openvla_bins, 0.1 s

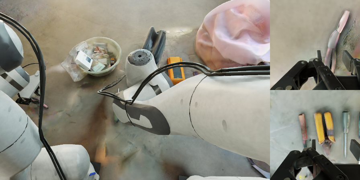R 15 68 784, 0 47 88, -99 -11 6, 65. L -530 46 926, 3 48 88, -30 84 -45, 43. Camera 853, -1 -48 -88

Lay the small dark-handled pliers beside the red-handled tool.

149 124 127 128 134 139 254 128 128 128 128 128 128 115
